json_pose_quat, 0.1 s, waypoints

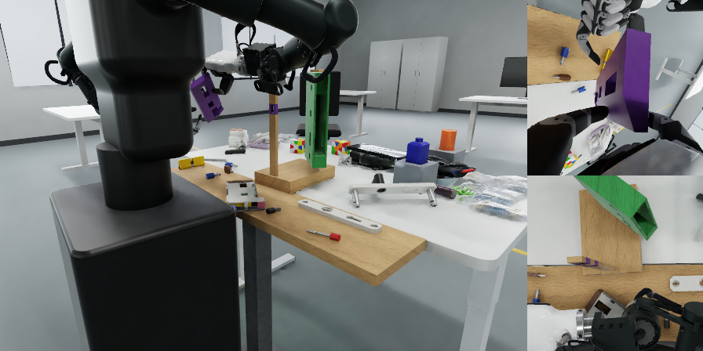R 223 128 299, 2 71 -70, -35 66 66, 14, tips -3 119 202, -4 154 207, -13 120 143, -34 125 145, -52 130 146. L 195 168 229, 83 -19 52, 16 -82 -55, 25, tips 11 113 206, 12 158 210, 20 120 144, 41 126 145, 59 131 145. Camera -231 -769 348, 55 78 -30, 81 -58 -1
{"right": {"position": [0.223, 0.128, 0.299], "rotation": [0.078, -0.160, 0.908, 0.378], "gripper": 0.014, "thumb": [-0.003, 0.119, 0.202], "index": [-0.004, 0.154, 0.207], "middle": [-0.013, 0.120, 0.143], "ring": [-0.034, 0.125, 0.145], "little": [-0.052, 0.130, 0.146]}, "left": {"position": [0.195, 0.168, 0.229], "rotation": [0.209, -0.438, 0.218, -0.847], "gripper": 0.025, "thumb": [0.011, 0.113, 0.206], "index": [0.012, 0.158, 0.210], "middle": [0.020, 0.120, 0.144], "ring": [0.041, 0.126, 0.145], "little": [0.059, 0.131, 0.145]}}

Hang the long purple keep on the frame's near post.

{"right": {"rotation": [0.078, -0.160, 0.908, 0.379], "gripper": 0.000, "thumb": [-0.003, 0.118, 0.203], "index": [-0.004, 0.154, 0.208]}, "left": {"position": [0.203, 0.166, 0.236], "rotation": [0.210, -0.437, 0.224, -0.846], "gripper": 0.031, "index": [0.012, 0.157, 0.210]}}
